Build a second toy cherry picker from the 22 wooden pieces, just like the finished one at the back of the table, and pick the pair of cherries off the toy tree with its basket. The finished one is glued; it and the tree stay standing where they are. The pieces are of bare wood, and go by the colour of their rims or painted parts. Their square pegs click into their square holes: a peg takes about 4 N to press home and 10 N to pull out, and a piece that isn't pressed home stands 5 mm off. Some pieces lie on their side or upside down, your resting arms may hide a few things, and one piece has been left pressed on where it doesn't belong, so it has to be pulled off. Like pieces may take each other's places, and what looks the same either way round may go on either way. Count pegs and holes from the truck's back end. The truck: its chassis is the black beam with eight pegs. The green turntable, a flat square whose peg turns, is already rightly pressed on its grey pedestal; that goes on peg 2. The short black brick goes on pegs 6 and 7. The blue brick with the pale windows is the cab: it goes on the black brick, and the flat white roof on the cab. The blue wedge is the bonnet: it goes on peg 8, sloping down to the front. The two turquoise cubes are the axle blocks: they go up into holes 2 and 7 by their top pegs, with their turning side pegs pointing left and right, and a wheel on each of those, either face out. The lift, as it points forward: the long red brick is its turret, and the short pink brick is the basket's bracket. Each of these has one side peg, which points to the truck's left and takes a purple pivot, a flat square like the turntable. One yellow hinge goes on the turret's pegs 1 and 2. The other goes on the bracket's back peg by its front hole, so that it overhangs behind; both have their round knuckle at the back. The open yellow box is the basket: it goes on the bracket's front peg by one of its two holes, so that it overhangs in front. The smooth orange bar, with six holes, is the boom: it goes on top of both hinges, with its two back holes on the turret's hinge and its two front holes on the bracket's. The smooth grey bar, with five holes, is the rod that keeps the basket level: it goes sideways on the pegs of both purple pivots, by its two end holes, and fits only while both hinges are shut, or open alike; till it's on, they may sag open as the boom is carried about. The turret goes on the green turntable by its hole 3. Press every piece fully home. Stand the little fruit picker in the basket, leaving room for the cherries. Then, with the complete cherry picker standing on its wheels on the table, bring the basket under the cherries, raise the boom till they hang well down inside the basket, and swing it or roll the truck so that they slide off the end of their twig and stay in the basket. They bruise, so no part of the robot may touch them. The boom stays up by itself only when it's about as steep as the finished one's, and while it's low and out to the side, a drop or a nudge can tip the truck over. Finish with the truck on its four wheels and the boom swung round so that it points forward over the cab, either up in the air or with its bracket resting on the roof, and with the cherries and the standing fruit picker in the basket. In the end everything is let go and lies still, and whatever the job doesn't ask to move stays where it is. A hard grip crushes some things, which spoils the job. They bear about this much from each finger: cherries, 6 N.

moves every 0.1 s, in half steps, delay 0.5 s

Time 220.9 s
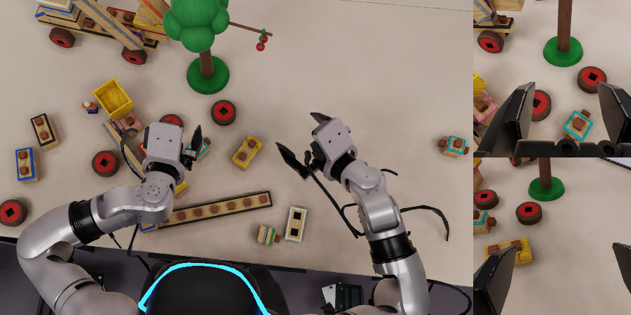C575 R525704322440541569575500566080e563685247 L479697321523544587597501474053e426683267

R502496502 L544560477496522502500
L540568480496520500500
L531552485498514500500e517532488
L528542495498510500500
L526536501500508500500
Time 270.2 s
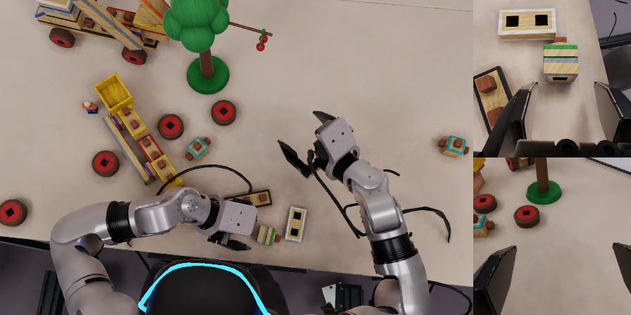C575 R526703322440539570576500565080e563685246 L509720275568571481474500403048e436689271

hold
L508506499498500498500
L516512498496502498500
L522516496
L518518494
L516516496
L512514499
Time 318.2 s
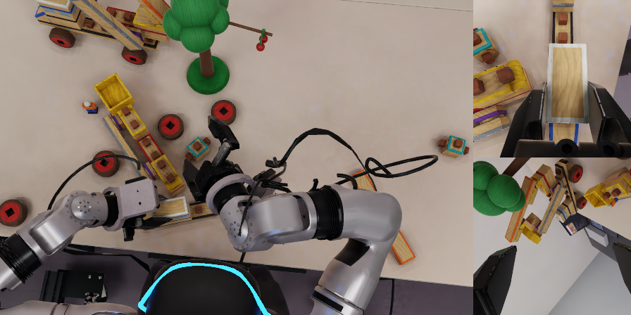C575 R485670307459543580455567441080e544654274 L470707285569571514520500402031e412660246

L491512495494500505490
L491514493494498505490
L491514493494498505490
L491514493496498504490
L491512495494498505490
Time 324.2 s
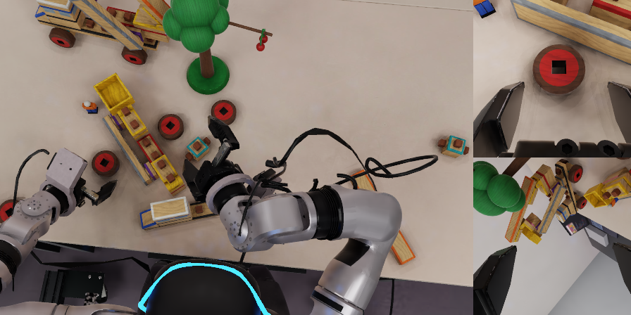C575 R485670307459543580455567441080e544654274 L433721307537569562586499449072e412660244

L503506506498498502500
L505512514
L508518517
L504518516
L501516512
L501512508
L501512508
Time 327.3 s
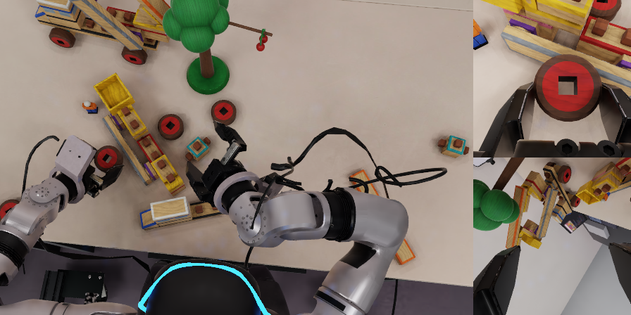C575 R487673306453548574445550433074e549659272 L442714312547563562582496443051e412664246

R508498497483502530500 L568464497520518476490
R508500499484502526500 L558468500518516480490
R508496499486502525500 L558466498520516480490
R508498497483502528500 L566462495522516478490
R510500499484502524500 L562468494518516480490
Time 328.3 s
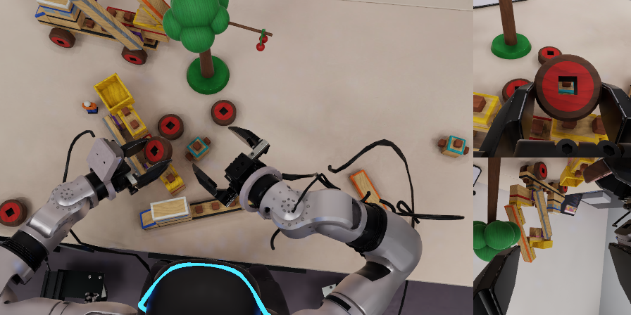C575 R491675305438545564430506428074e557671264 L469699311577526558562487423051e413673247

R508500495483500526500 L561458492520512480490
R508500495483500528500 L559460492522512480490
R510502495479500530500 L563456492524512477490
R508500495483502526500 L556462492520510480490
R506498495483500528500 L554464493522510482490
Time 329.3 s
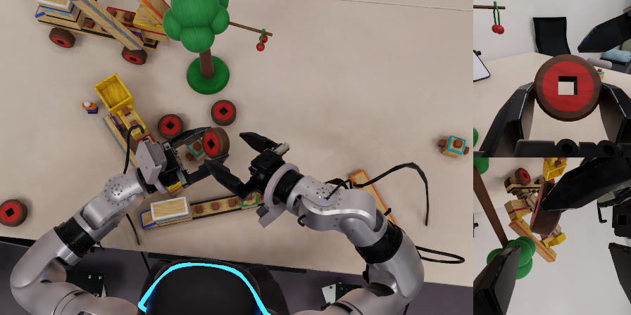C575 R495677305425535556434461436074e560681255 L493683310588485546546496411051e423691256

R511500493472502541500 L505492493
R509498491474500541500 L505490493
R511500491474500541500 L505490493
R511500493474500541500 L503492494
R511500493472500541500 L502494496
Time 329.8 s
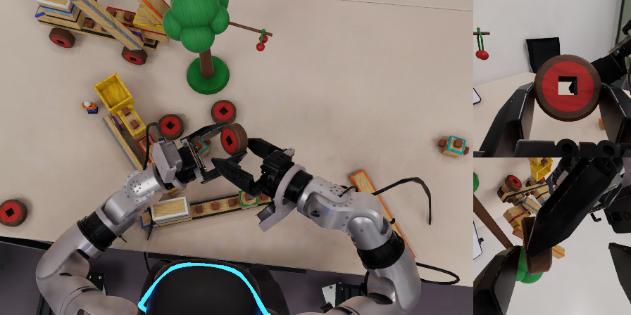C575 R497679304419527553444437446074e560686251 L499680310587475542543499410051e429695259

R511500493472500541500 L502496498
R511500491472500543500
R511500491472502543500
R511498491472502543500
R511498491474500541500
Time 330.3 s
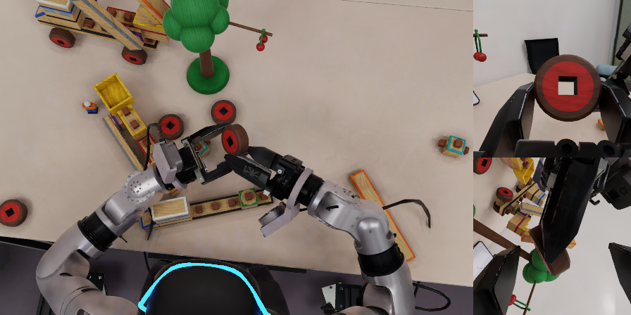C575 R500680304415513550465414463074e559691245 L500679309587474541542500409051e429695259

R511498493474500543500
R513500493472500543500
R511502491472500543500
R511502491472500543500
R509502491472500543500
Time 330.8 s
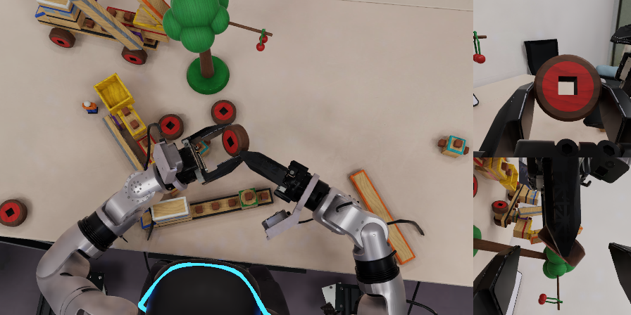C575 R502682303414499552491402483074e557695240 L500679309587474541542500409051e429695259

R509502491472500543500
R509502491472500543500
R500498496477498532500
R490494503484498524500
R484494506489498515500
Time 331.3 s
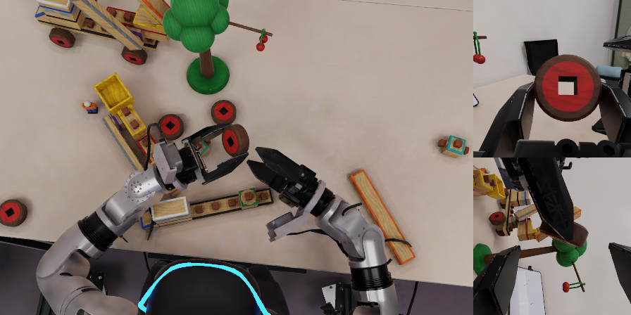C575 R506683303419485556520402503074e555698235 L500678309587473541542500409051e429695259

R482492504491498515500
R480492502493496513500
R480490502493496513500
R482490500495496511500
R487494495497496506500
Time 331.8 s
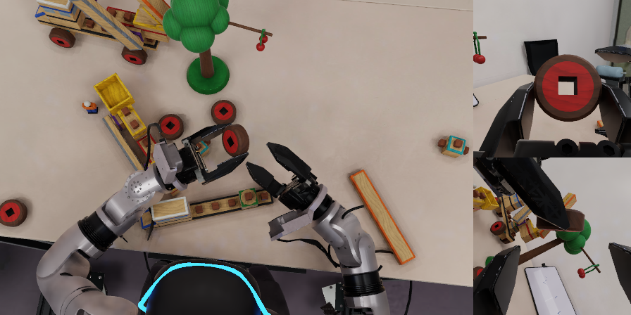C575 R506683304424477561540410516074e553700233 L500678309587473541542500409051e429695259

R489494491500496504500
R491494491
R491494491
R491494491
R493494491
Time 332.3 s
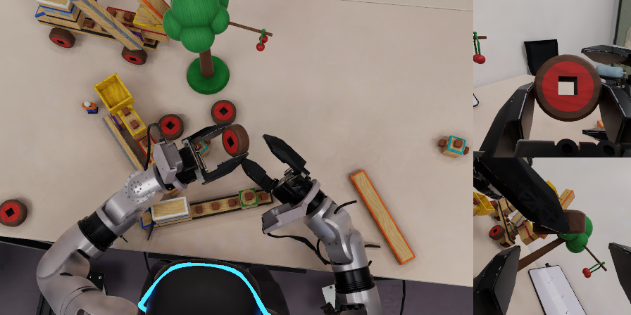C575 R504683306426475563546413520074e551702235 L500678309587473541542500409051e429695259

R497496494
hold
hold
hold
hold
R490500505498498500500
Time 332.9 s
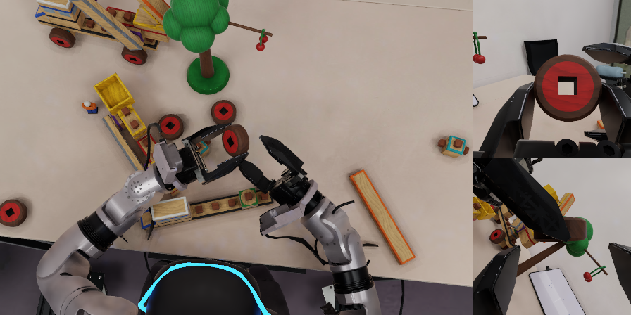C575 R503682305425474561546413520074e551702235 L500678309587473541542500409051e429695259

R483498512498496500500
R478496516
R482500518
R483502516
R487504513
R487502511
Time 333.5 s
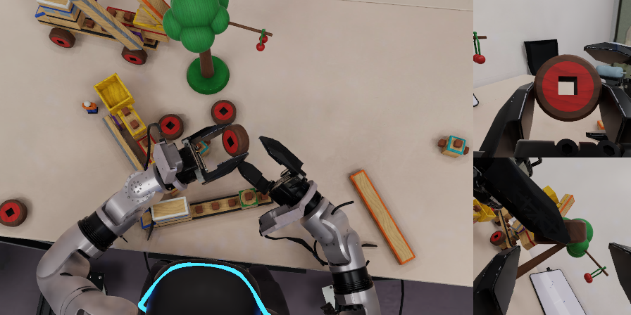C575 R502681306425473560547414520074e550702235 L500678309587473541542500409051e429695259

R487502513
R487500511
R489502509
R493502509
R495502507500500496460
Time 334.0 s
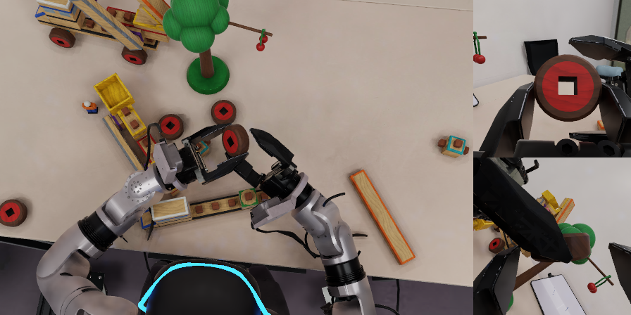C575 R499680308425472560548415522074e549702239 L500678309587473541542500409051e429695259

R497502506500500496460
R498504504500500496460
R500502504502500498460
R500502504502500498460
R500502504502502496460
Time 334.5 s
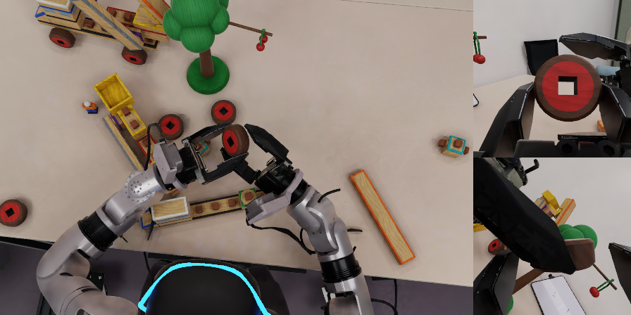C575 R497679309424473560548415522061e548703240 L500678309587473541542500409051e429695259

R500502504
hold
hold
hold
L500500500500500500519
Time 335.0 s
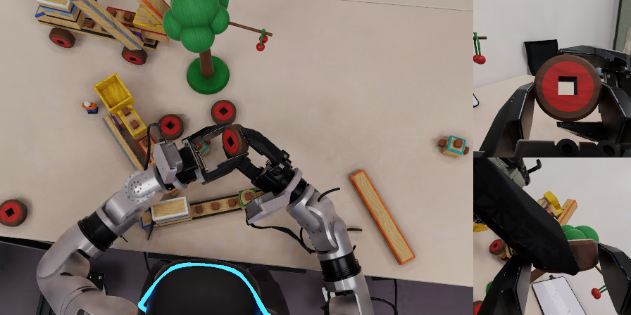C575 R497680309424473559547415523052e548703241 L500678309587473541542500409051e429695259

L500500498500500500519
L500498498502500500516
R498496496
R498496496
R498498498
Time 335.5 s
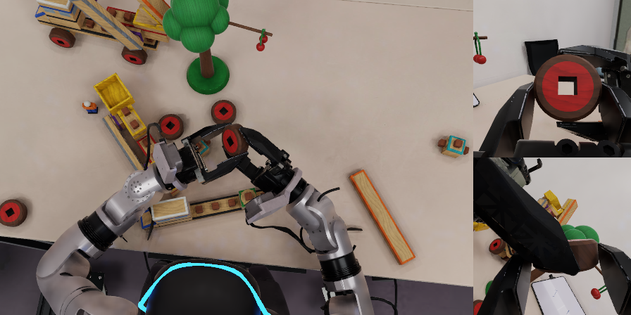C575 R497680310424474559546414522051e548703241 L500679309587474541542500409052e429695259

hold
L492494499
L483488494
L468472485
L458460480
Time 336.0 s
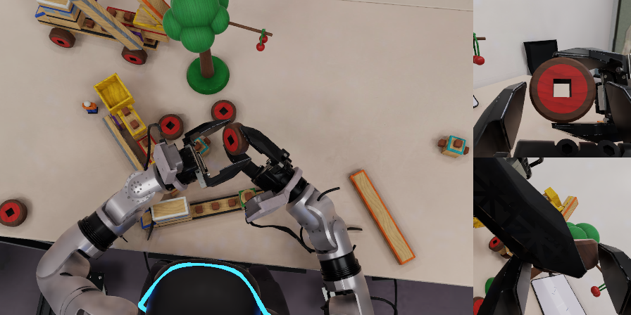C575 R497680310424475560546414522051e548703241 L500678309588473540542501409068e428695259

L465460487489498511484
L478466500482496522484
L487474507475494533491
L489480511471494533500
L487488511469492535500
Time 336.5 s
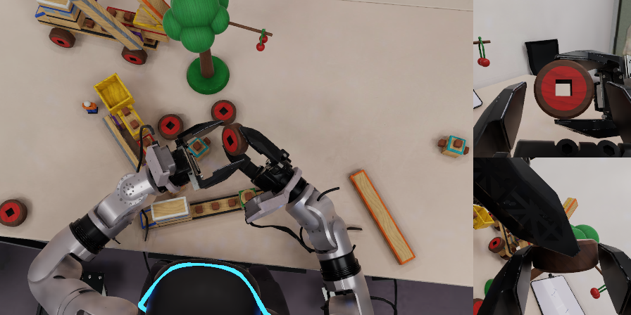C575 R497680310424474560546414522051e548703241 L495675307588475541543502410068e425691258

L485496512469492535500
L483502512469492535500
L481506514470490537500
L480512516470488537500
L477520514468488539500
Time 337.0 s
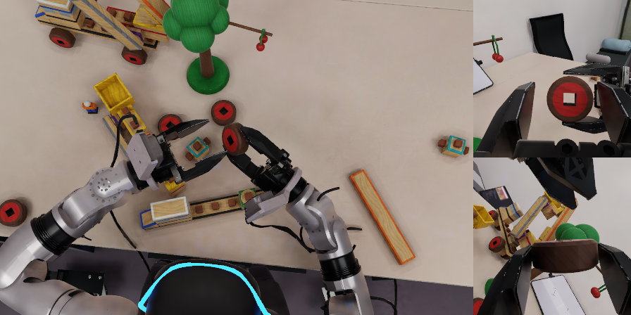C575 R497680310424474560546414522051e548703241 L491669308589501546546499411053e418677258

L475520515466488540500
L475520515466488540500
L473520515466488540500
L471520515466488540500
L471518515468488539500e546460538
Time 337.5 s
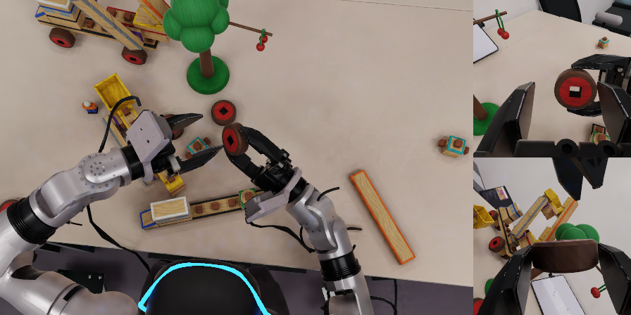C575 R497680310424474560546414522051e548703241 L489668309582533547550498414053e419664263

L471518513468486539500
L471522513468486539500
L471526511468486539500
L473554511473488533500
L473574511479488526500e513496507
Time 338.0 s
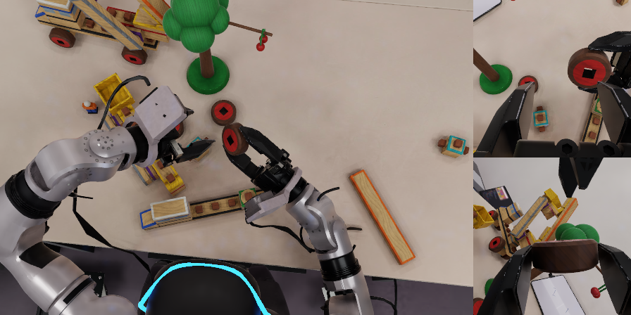C575 R497680310424474560546414522051e548703241 L486669312565564542556497417053e427655271

L481580508484492522500e502506504
L487580507488494519500
L493580507489496515500
L491582509491494515500
L495552509497496510500
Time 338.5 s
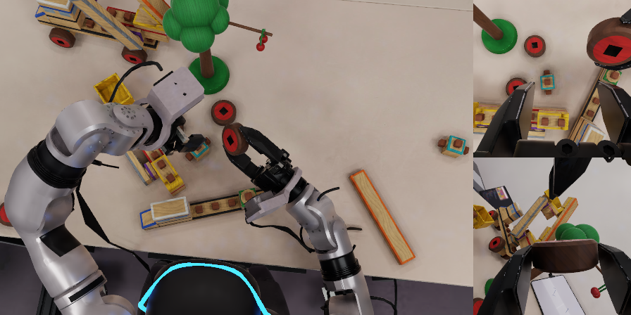C575 R497680310424474560546414522051e548703241 L482677313543585530562497422053e436650277

L495552509497496510500
L493560509495496511500
L493572509493496513500
L493550511497496510500
L495540513497496508500
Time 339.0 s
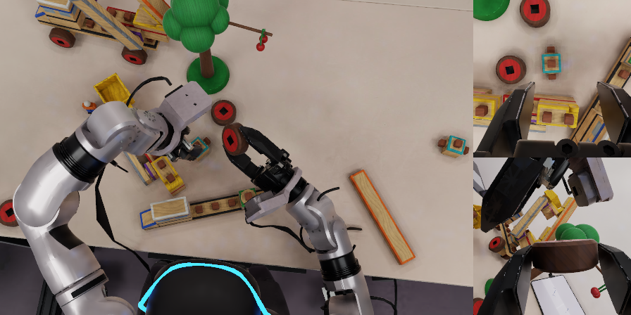C575 R497680310424474560546414522051e547703241 L480695314531592523564497423053e437655279

L497536512499496506500
L499536512498496504500
L497528510
L499522510500496502500
L499516508
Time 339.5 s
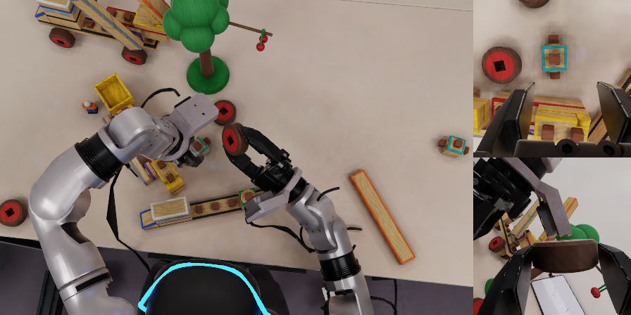C575 R497680310424474560546414522051e547703241 L480708314524595519565499424053e439660281

L499514508
L497514508500498502500
L499514508
L499512508500498504500
L497506508
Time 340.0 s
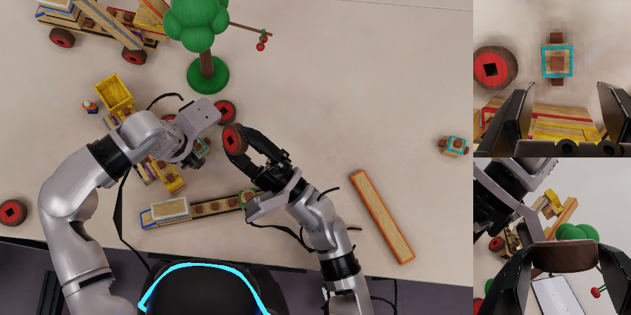C575 R497680310424474560546414522051e547703241 L480715315521596517566499425053e441663282

L497502508
L497498508
L499496506
L498496504
L496496504
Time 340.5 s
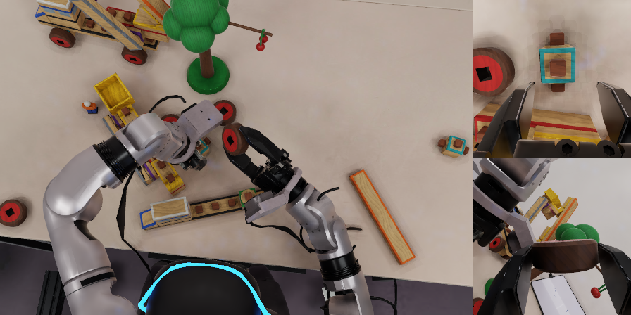C575 R497680310424474560546414522051e547703241 L480719315520597517566500425053e442665282

L498496504
L498496504
L498496502
hold
hold
hold
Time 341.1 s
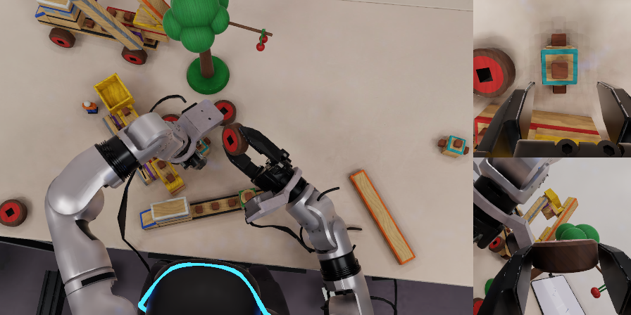C575 R497680310424474560546414522051e547703241 L480719316519597517566500425053e442665282

hold
L507508507502498498500
L511516513502498496500
L514524515
L507528509
L505526506
L504520504
L504518504
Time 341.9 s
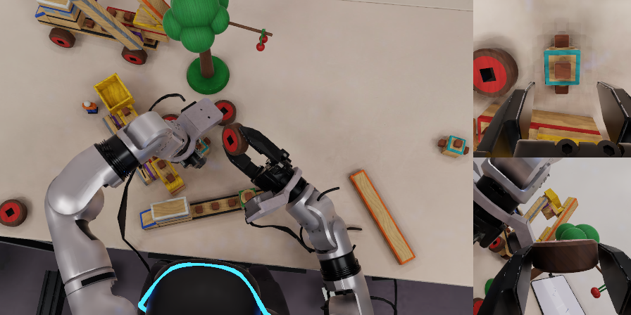C575 R497680310424474560546414522051e547703241 L481719317520596518567500426053e443665282

L504520504
L502520502
L502516500
L500514500
L502510498500500498460
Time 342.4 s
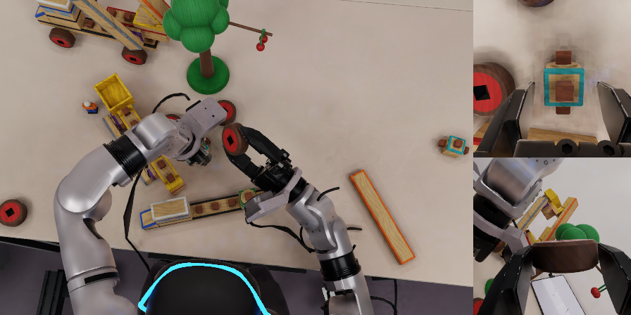C575 R497680310424474560546414522051e547703241 L482723319521596519567500426053e445667283

L500508498500500500460
L502504498500500500460
L502504498498500500469
L502504498498500500469
L504504496498500500469
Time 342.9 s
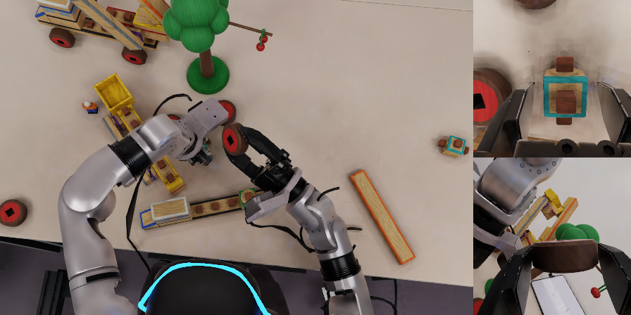C575 R497680310424474560546414522051e547703241 L482726319521596519568500426040e446669283

L504502496
L504502496
hold
hold
hold
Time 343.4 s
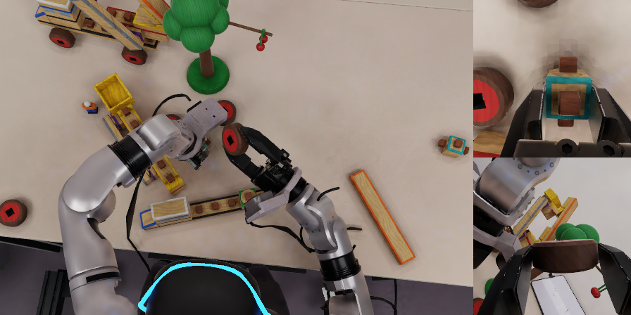C575 R497680310424474560546414522051e548703241 L482726319520596519568500427031e446669283

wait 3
R500504500488498501490 L502472498
R502510500478498500490 L500442498
R502512500470498501490 L500418500
R502510500478500500490 L498438502
R502512500478500500490 L498440500
R502514500474500499490 L496430500
R504516500470500499490 L496412502
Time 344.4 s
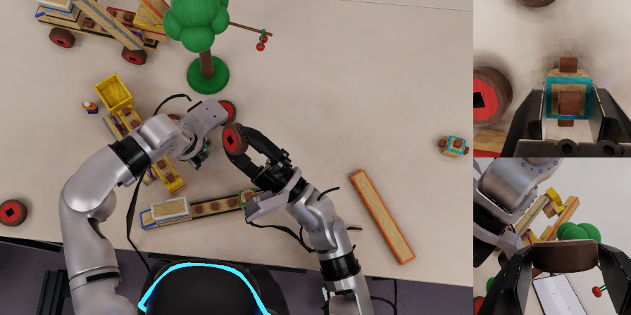C575 R497681310424478561545415526051e548703241 L483722319520596518568500426031e446667283

R504512500478500500490 L496440500
R504512500474500501490 L496440500508502497490
R504516500466500499490 L496430502516508494490
R504512500470500499490 L500434502516508496490
R502514502468500499490 L504460502524514496490
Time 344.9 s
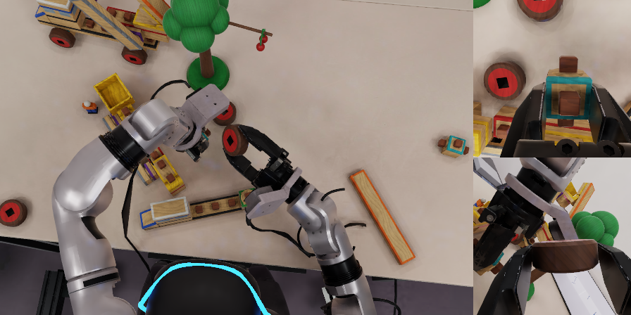C575 R497683310423490563544420541051e549702240 L483707319520596519567501426031e446659283

R502518502462498498490 L504478504532518495490e460492482
R504520502454498499490 L507480505539522490490e448498479
R506522499452500499490 L510484503539524492490
R506522499452500499490 L512486503539526492490
R506522497451500497490 L511482507544524494490
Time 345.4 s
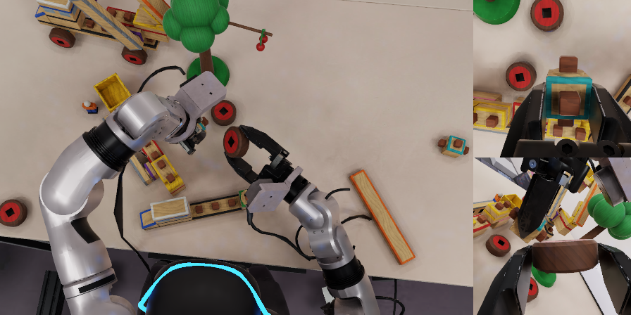C575 R497686310423504564544430556051e550701242 L482696320523594526564505423031e443653281

R506520499451500497490 L511478509545524491490
R506518497449500497490 L511478509545524491490
R506514499450502499490 L509476509545524489490
R510514499447502497490 L511474509545524489490
R510512499449502497490 L511474507545524491490
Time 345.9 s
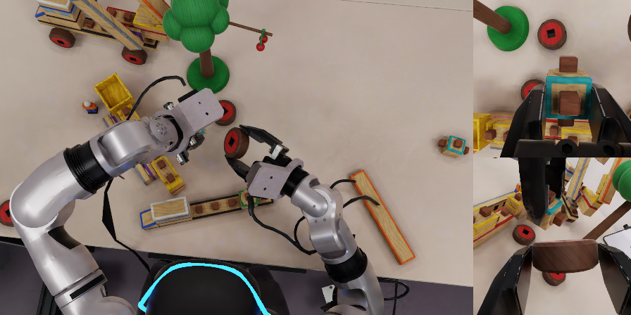C575 R497690311423526558541451576051e551697249 L483694319534583544551523417031e434654277

R510512499449502497490 L511474507546526493490
R506514497448502499490 L509482505544528500490
R508514497447502497490 L507484505543528504490
R508524497447502497490 L507490505538528514490
R508534497449502497490 L505494506534528521490
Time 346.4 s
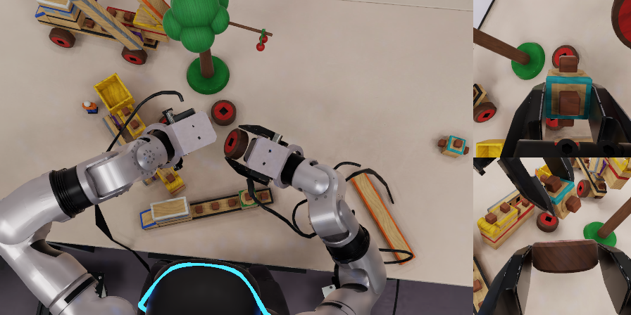C575 R497691311424546546540478589051e550691258 L485692320548565559539545419031e426657272

R506546497450500499490 L502500504533528525490
R504550500450500499490 L502498504533528525490
R491546513452500499490 L500500504533526525490
R480536522458500498490 L499502506528524523490
R484524520470502499490 L497498506522516518490
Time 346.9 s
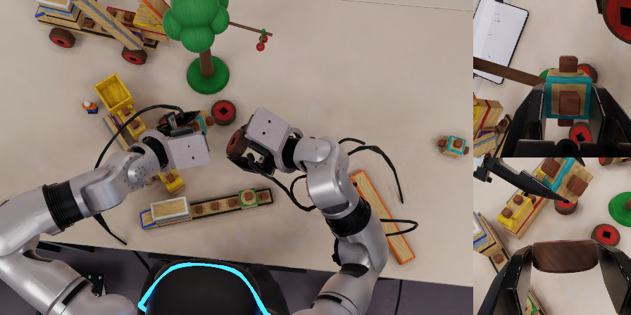C575 R498695311425561527540509591051e548682267 L486691320558551563521566428031e422660268

R497514512484502500490 L497498506522518520490
R505504506 L498498504526520521490
R502496504 L498500504531524525490e498508498
R500494504 L498502504531526525490
R500492504e506488501 L499498506533526525490
